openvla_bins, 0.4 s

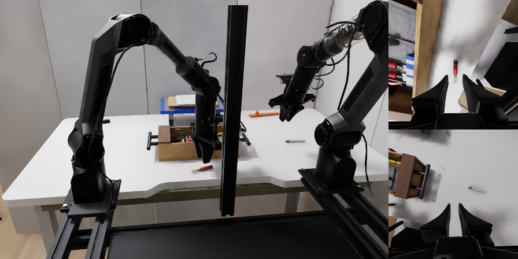R 299 -40 950, -13 74 67, 93 -14 34, 17. L 30 82 875, -2 92 40, 42 37 -83, 30. Camera 475, 0 -92 -40

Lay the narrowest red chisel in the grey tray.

128 128 128 128 128 128 42 127 139 132 127 130 129 80
